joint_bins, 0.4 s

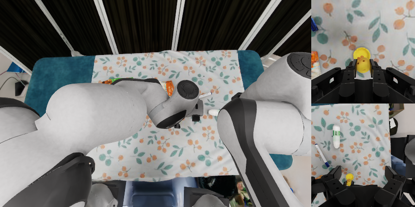R joints 0 -40 1 -153 -1 112 46, 328 -252 309, -3 -3 -100, -100 0 3, 85. L joints -13 17 -26 -135 16 149 -8, 393 -77 88, 1 1 -100, -100 -2 -1, 24. Camera 156 -6 870, 36 4 -93, 9 -100 -1

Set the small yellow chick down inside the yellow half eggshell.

128 128 128 128 128 128 128 255 127 127 129 128 127 128 129 1
